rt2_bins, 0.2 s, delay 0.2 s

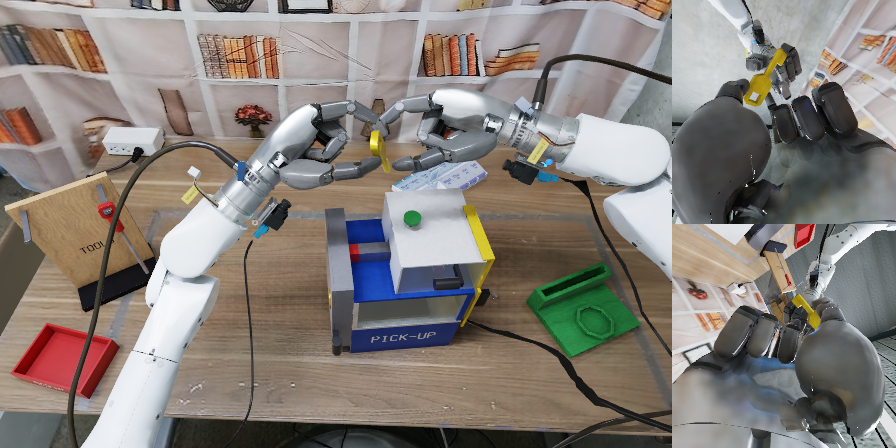R 530 -7 412, -32 82 -47, -89 -44 -15, 34, tips -55 -136 238, -54 -179 238, -21 -135 138, -1 -137 134, 13 -143 127. L 513 16 432, -20 -98 -8, 92 -21 32, 25, tips -61 149 217, -64 185 218, -33 154 123, -15 157 118, 1 164 112. Camera 107 65 789, 63 0 -78, 0 -100 0

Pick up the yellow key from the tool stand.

0 126 132 126 128 128 128 164 128 128 128 128 128 128 128 128 128 128 128 128 128 128 128 128 128 128 128 128 128 255 128 128 128 128 128 128 128 128 128 128 128 128 128 128 128
